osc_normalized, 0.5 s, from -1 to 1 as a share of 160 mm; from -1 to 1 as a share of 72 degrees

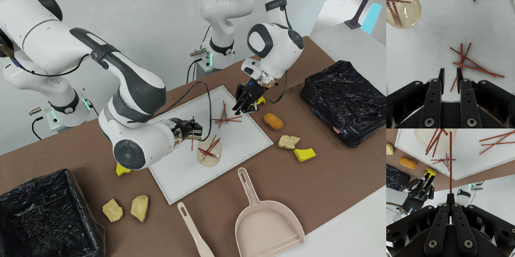R 495 -26 236, -40 63 -66, -72 -66 -20, 2. L 450 197 105, -7 -41 -91, -99 16 0, 21. Camera 906 -237 961, -46 24 -85, 46 89 0

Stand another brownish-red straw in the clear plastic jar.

[0.026, 0.383, 0.016, 0.025, 0.138, -0.103, 1.00, -0.074, 0.133, -0.298, 0.021, -0.002, -0.007, 0.53]
